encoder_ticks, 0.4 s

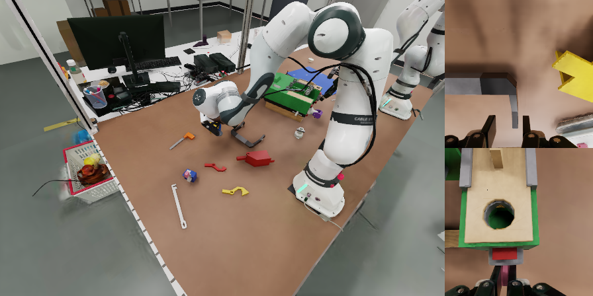R joints 52 12 7 -136 -45 156 87, 300 -60 95, 37 8 -93, 22 -98 1, 12. L joints 9 20 12 -129 -51 120 -35, 482 569 74, 5 -65 -76, 100 8 0, 32. Camera -50 1170 752, 47 -48 -74, -66 -75 7
2636,2189,2125,502,1532,3828,3033,12,2147,2273,2184,584,1464,3411,1654,32

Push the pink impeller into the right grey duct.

2636,2189,2125,502,1534,3829,3029,26,2147,2273,2184,584,1464,3411,1654,32
